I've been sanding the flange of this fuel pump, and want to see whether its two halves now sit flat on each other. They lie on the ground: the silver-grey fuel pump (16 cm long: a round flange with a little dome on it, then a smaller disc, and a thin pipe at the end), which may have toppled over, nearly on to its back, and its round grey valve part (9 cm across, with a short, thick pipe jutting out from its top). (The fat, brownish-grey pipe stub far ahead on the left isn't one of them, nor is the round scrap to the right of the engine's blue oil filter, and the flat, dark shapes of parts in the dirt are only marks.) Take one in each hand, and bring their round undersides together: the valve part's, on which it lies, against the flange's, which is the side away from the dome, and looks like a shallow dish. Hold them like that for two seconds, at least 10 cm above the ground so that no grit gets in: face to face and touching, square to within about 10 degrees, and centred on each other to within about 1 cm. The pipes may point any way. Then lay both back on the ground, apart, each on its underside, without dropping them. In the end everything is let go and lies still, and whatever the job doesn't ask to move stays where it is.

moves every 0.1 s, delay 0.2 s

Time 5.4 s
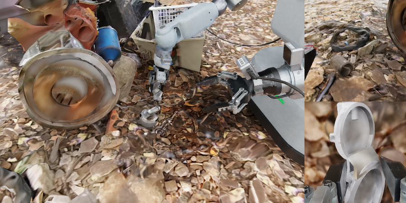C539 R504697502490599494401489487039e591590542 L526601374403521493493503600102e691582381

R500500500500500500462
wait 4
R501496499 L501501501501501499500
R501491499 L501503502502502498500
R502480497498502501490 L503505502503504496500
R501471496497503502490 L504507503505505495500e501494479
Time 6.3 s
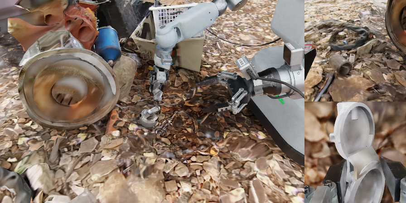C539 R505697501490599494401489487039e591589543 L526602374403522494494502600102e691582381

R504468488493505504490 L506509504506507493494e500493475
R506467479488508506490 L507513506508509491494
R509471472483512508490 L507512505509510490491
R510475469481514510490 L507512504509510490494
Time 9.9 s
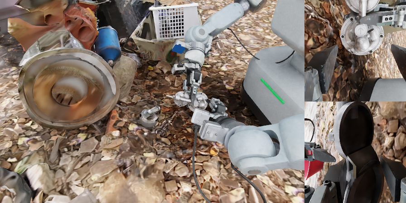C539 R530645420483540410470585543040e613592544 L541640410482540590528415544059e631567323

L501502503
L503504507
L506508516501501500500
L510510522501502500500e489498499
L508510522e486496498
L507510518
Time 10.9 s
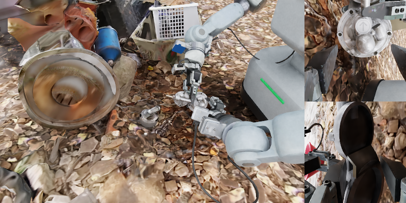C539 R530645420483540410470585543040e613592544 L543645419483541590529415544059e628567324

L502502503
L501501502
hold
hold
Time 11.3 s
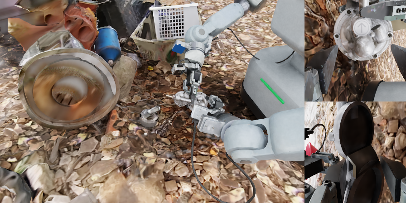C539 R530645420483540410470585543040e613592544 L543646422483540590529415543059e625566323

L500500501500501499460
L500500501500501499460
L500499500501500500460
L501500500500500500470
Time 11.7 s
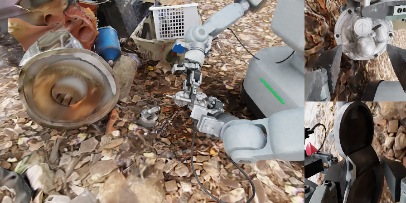C539 R530645420483540410470585543040e613592544 L543646422484540590528415543040e624566323

L502500501500500500480
L501500500500500500480
L501500500500501500480
hold
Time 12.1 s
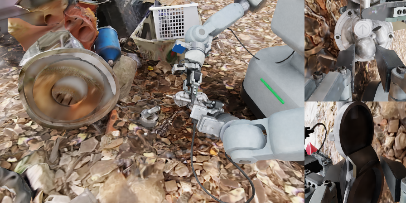C539 R530645420483539410470585543040e613592544 L543646422484540590529415543021e624566323

hold
hold
hold
R499500501500500500527
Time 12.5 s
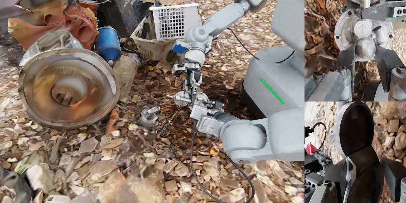C539 R530645420483539410470585543040e613592544 L543646422484540590529415543021e624566323

R499500501500500500527
R500500501500500500525
R501501500500500500509 L497497501
L497497501
R501502500 L497497501
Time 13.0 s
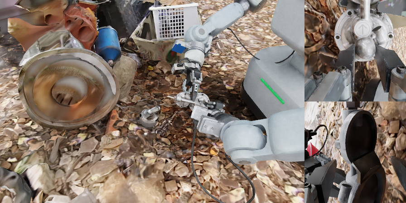C539 R530644420483539409470585542064e613592544 L544647422485541590528415544021e624566323

R501502501 L498498500
R501502501
R501500505
R502497508
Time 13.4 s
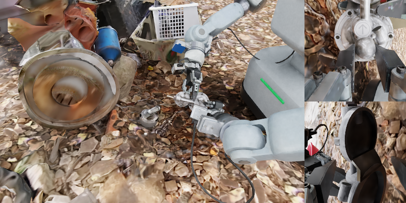C539 R530644420483539409469585542065e613592544 L544647422485541590529415543021e624566323

R503492516e493483525
R503488522501500501500e490476534
R498495529506499503506
R494497529509498505506
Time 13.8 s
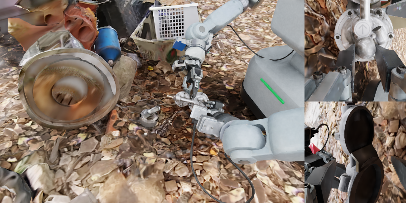C539 R530643425483539410470585542065e612588549 L544647422485541590529415543021e624566323

R484509530515497507516e479479522
R476517529520497510513e469480518
R469522526523496512521
R469525523525495512515
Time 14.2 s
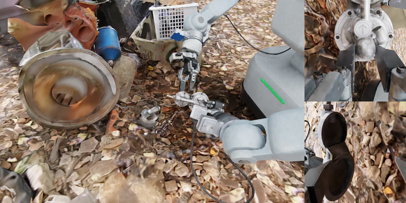C539 R528644435482550415464577553074e607580559 L544646422485541590529415543021e624566323

R466528520525496512515
R464530517524496513509e464501488
R466534513525496512506e457499485
R465537513526496512500
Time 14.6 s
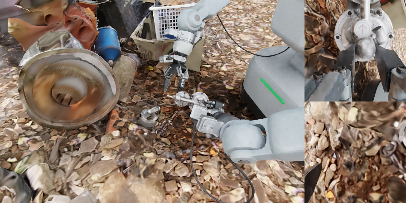C539 R513658447474575439448542574097e595579557 L544646422485541590529415543021e624566323

R469533508522496511500
R474530507520496509500e466502476
R481522507514497506500e470497483
R486513503509498504500
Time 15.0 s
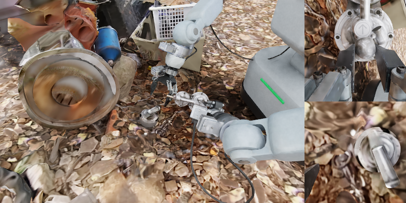C539 R501672452463586465441507580100e581580550 L544646422485540590529415543021e624566323

R492507502505500502500
R498502498e494499497
Re495497501
R498499500
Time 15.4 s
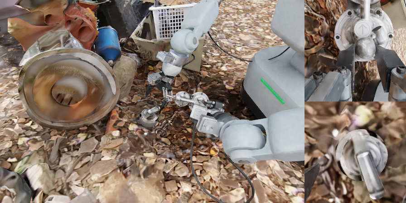C539 R496678454459587474439495579100e574580545 L544646422485540590529415543021e624566323

hold
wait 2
R499504500500499502500
R499509500500499504500
R500521501500498506500
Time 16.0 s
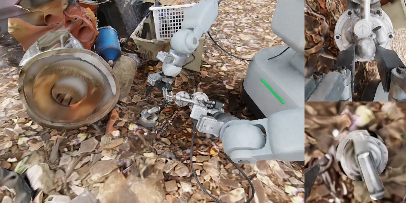C539 R496678453458587474439494579100e573580545 L544646422485540590529415543021e624566323

R502530501500498507500e495500496
R504532501501498505500e493500493
R499527500502498505500
R494518497500499503500
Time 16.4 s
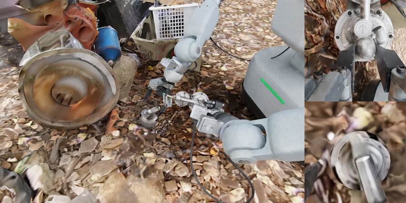C539 R495685454451583473438489578100e573580544 L544646422485540590529415543021e624566323

R495516497
R493513498
R492511496
R495509496
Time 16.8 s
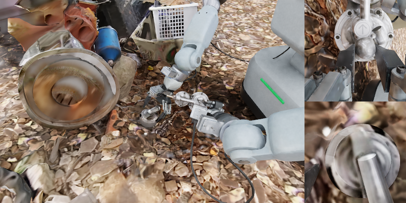C539 R493692453449581473438487577100e571582541 L544646422485540590529415543021e624566323

R497506498
R499503498e494498497
R500501498e494497499
hold
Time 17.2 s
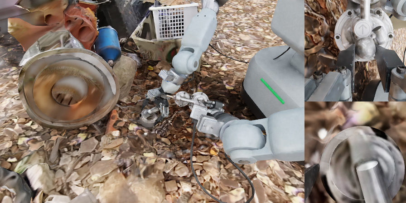C539 R491696453449581473438487577100e570583538 L544646422485540590529415543021e624566323

hold
hold
hold
R500500500500500500460
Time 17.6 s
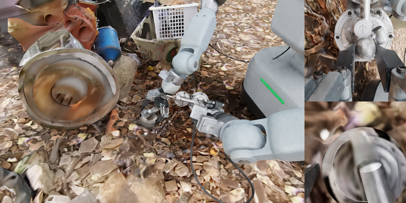C539 R491696452449581473438487577100e569582537 L544646422485540590529415543021e624566323

R500500500500500500460
R500500500500500500460
R500500500501500500460
R500500500501500500460
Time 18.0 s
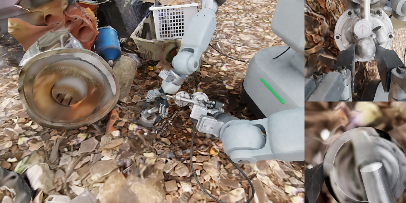C539 R491696452449581473438487577083e569582537 L544646422485540590529415543021e624566323

R499500501500500500460
R500495500 L500500500501499499490
R501490500
R504479497499500500490 L500501498502499499490
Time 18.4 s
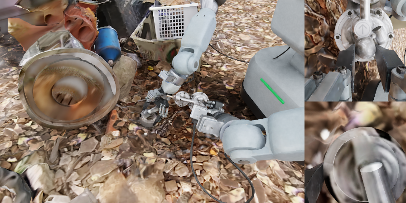C539 R491696452449582473438486577083e569582538 L543646422484540590529414543021e624566323

R506469492496499500490 L500502496504499498490e491495498
R511464486490499498490 L499502494505498496490e489495498
R516463484486500496490 L500504492505499495490
R521464480479501494490 L499503491507498495490
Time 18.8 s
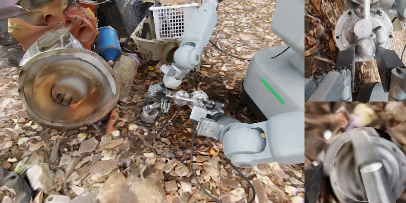C539 R493688452450582471438489577083e570579543 L543645422484536592527412539021e623566323

R523466476474501493490 L498503492508497494490
R525469479473501492490 L498503491508497494490e490501503
R525470480473500491490 L499504491508497494490e488501503
R525470480473500491490 L499505490508497494490
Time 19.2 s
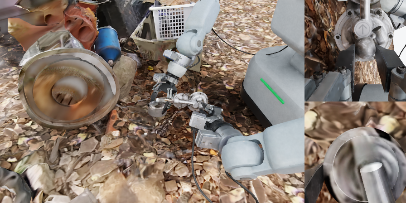C539 R502675446457574448439519577083e575574553 L542645419483527595520407530021e620567325

R524470480473501491490 L498504490508497494490
R523471483473501491490 L498504491507498494490
R521474486473501491490 L499504493506498495490e489502504
R518477491473502491490e520509501 L499504494505498496490e489500503
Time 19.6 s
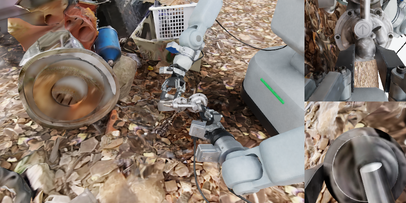C539 R511665440465558426444550566083e580570560 L542644417482517597513403520021e617568326

R517478492473502491490e520514496 L500504494504499496490
R517479492473502491490 L499503494504498496490
R517479492473502491490 L499502495504498497490
R517479492473502491490 L500503495504499497490e492500503
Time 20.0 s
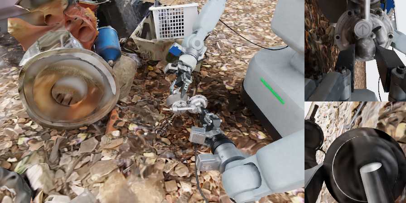C539 R520653436470526408455581538083e588574560 L541645415480509598507401511021e613570329

R517479492473502491490 L501503496504499497490e490499503
R515482489477501492490 L500503496502499497490
R514486486481501493490 L500503496502499497490
R510488483486501496490e511518480 L500501497
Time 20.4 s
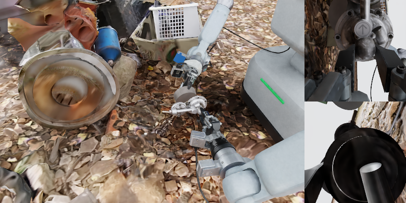C539 R526645434469495405467594506083e593581554 L541645414479504598503400505021e610570330

R508491481491500497490e509515483 L500502498
R504493485495500499490 L501502498
R503494488 L501502499e492495499
R502494493 Le492495499
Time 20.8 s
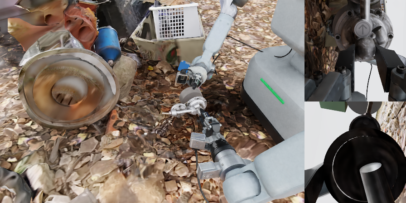C539 R530642428468483407473596492083e596588547 L541645413478503598502400503021e609571330

R501494496 L502502499
R501495497
R501494497
R501494497
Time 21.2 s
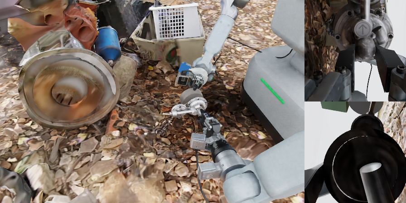C539 R530642427468482407473596491083e596589546 L541645413479503598501400504021e608570330

R501494497
R501495498
R501496498
R500498499
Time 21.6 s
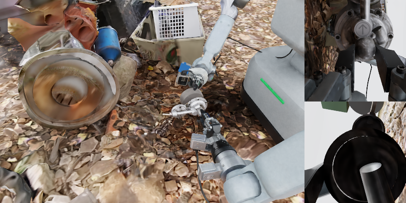C539 R530642426468482407473596491083e596589546 L541645413478503598501400503021e608570330

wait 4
R501499497
R501499495
R502499493
R502500493
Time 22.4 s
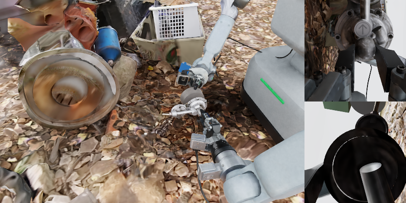C539 R530640425468481407472596489083e596589546 L541645413478503598501400503021e608569330

R502500494
R502501494
R502501494
R503501494
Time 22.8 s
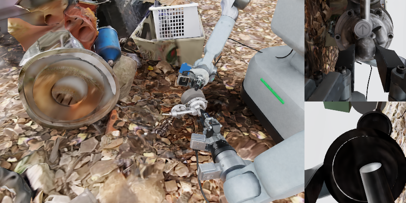C539 R531640423468480407472595489083e596589545 L541645413478503598501400503021e608569330

R502501495
R502502495
R502502495
R502502495
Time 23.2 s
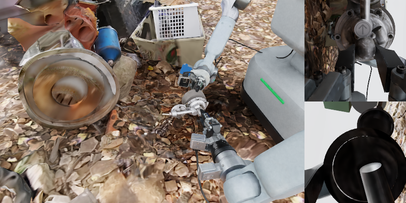C539 R531640421468480407472595489083e596590544 L541645413478503598501400503021e608569330

R501502496
R501501495
R502501494
R502501494
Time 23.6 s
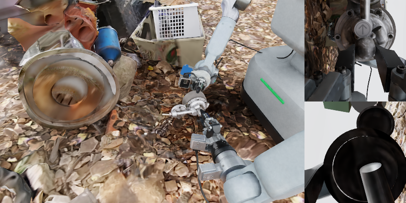C539 R532640420468480407472596489083e597590543 L541645412478503597501400503021e608569330

R500500500 L500499503
R500500500 L500499503
L500499503
L500499502
L500499502
L501499502
L501499502
L501500502
L501500502
L501500502
L501500502
L501500502
L501500502
L501500502
L501500502
L501500502
L501500502
L501500502
L501500502
L501500502
L501500502
L501500502
L501500502
L501500502
L501500502
L501500502
L501500502
L501500502
L501500502
L501500502
L501500502
L501500502
L501500502
R500501503 L501500501
R499501507 L501500500
R496504516502500501490 L502502498499500499490
R492507524505501501490 L502504494497500499490
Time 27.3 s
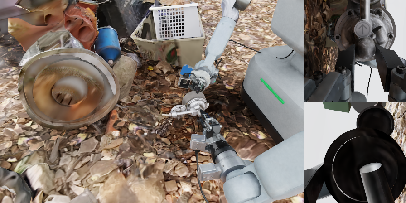C539 R531640420468480407472596489083e596590544 L541645412478503598501400503021e608569330

R486512528511500503490 L503508492490500498490
R483514527516500505490 L503511492485500497490e505474480
R480516522522499508490 L503510496481500497490e507468476
R477517518525499510490 L505513501478501496490
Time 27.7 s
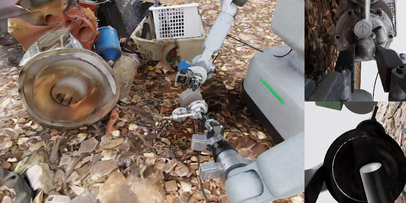C539 R529644428469490406470595500083e595586549 L542649411478513597498401513021e609566327

R476516516526499510490e493480519 L508512502477501495490
R477516515526499510490e494483516 L507512503477500496490
R477515516526499510490 L506510504477500496490
R476516516527499511490 L505511504477501496490e497481492
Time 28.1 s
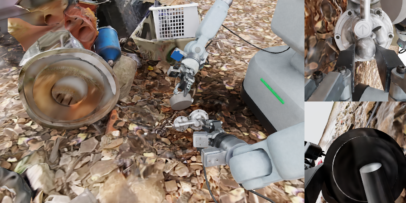C539 R522652434470517406460587529083e592579557 L544656410480542589492409541021e612556320

R475516514527499511490 L504511506477501496490e490486497
R476517513526499510490 L505514506475501495490
R475518513526499510490 L507515509475501495490
R473520514526499510490 L506515512475501495490
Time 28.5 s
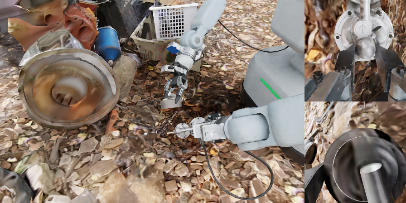C539 R512663441466551421447559561083e587574560 L546664409485574565486433573021e611549317

R473520511526499510490e488513482 L506517511474501495490
R473520512527499511490e488516477 L505517512474502495490
R473521513526500510490 L505519510475501495490
R472523514525500510490 L504520508476501496490
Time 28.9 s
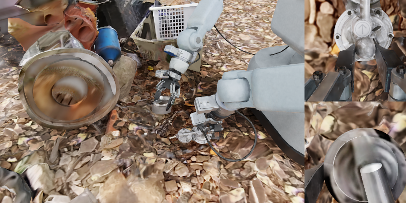C539 R504674446459573445439524576083e581576555 L549671413492594533482466593021e599553324

R475526513520500508490 L502525502481500496490
R479528512515500506490 L501528500485500497490e482525535
R484528512510500503490 L500530493490499498490e495522524
R487527511505501502490e488502486 L502529495495498499490
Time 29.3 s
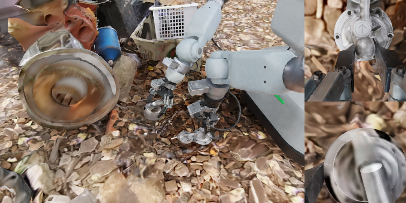C539 R495684449451581467437493578083e576582544 L550678417498600505483495598021e585562339

R490520509502501502490e490500491 L499523492497498500490
R492515508 L500518492
R494509506 L501512493
R494505504 L500508493
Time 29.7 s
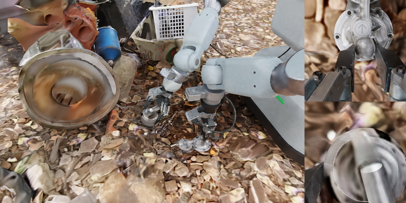C539 R493693451450582471437488577083e573584539 L550687418499600499482501598021e583568345

R494501505 L500505493
R494499504 L500503493
R495499505 L501502493
R495499505 L501502493
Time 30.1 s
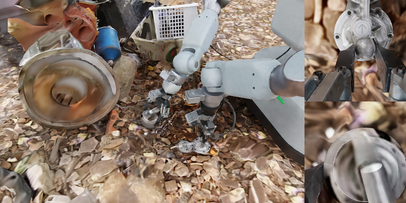C539 R492696451450582472437488577083e573585537 L550689417499600499482501598021e583569346

R495499505 L501503494
R495500504 L501502495
R496500503 L500501497
R498500502
R499500502
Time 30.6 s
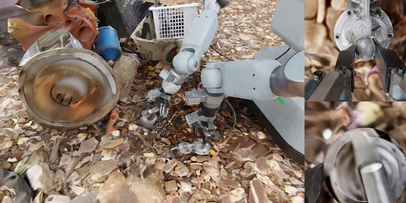C539 R491695452449581472438487577083e573585537 L550690416499600498482502598021e583569346

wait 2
L500503500
L500505500
L501507500
L501508501
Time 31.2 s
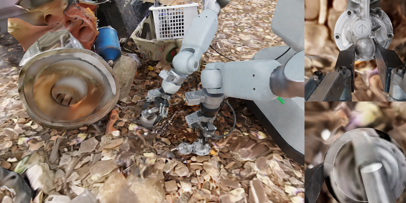C539 R491695452449581472438487577083e572585537 L550690416499600497482503598021e583569346

L501506501
L500505501
L500506501
L500505501
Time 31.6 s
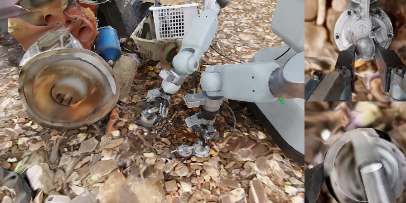C539 R491695452449581472438487577083e572585537 L550693416499600497482503598021e584570347

L501506501
L501507501
L501505501
L500500500
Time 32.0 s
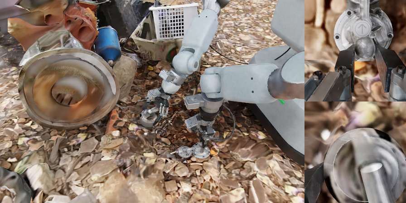C539 R491695452449581472438487577083e572585537 L550694416499600497482503598021e584571348

hold
L500499500
hold
R500500500501500500519 L501500500500500500528
R500500500501500500519 L500500500500500500528
R501500499500500500517 L500500500500500500524
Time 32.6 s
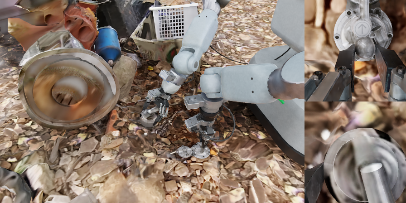C539 R491695452449581472438487577083e572585537 L550694416499600497482503598021e584571348

R504502498499500499506 L500500500500500500508
R505503498
R504503499
R503502499
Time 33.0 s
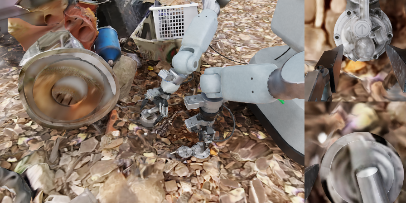C539 R490695452448581473438486577101e572584537 L550694416499600497482503598047e584571348

R504498501 L501496500
R506494501 L501492500
R509487504 L500484500
R511481505 L499477501
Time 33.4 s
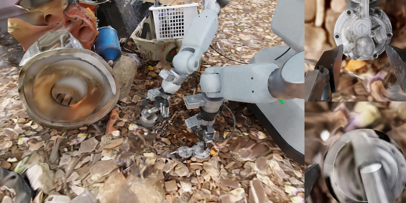C539 R491695452448581473438487577101e573584538 L550694416499600497482503598047e584570347

R516474505 L497469502
R518470505e502485523 L498465502
R518472503e500484521 L498467502
R514475502 L498470503e504495491
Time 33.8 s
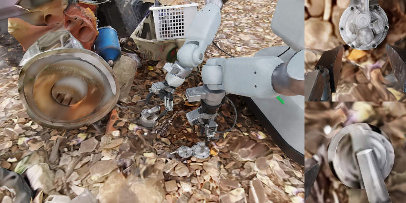C539 R496687455448581473439486578101e575581544 L551684415500600497482503598047e583567344

R510481500 L499479503e504497494
R507487501 L500486503
R504494501 L501494501
R501498501e495495502 L499497499
